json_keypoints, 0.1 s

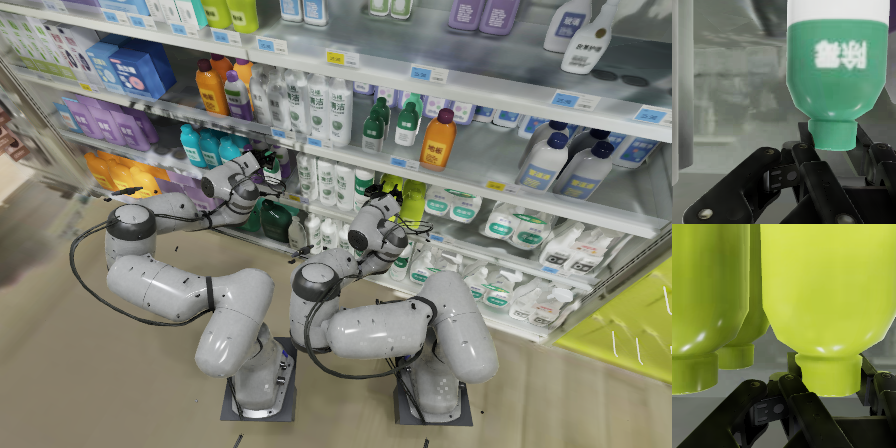R 584 -155 172, 89 -36 -27, 37 93 0, 42. L 738 300 184, 84 -42 -34, 45 89 2, 32. Camera -315 10 1140, 60 2 -80, 2 -100 -1
{"right": {"points": [476.4, -111.8, 204.3, 572.0, -183.6, 172.1, 595.0, -126.6, 171.8]}, "left": {"points": [636.8, 350.2, 225.3, 749.7, 323.6, 184.7, 726.0, 276.8, 183.6]}}

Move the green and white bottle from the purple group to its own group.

{"right": {"points": [477.3, -109.9, 206.2, 580.2, -163.4, 173.1, 588.5, -142.7, 173.1]}, "left": {"points": [635.4, 352.8, 240.3, 740.4, 310.2, 199.4, 731.3, 292.4, 199.5]}}
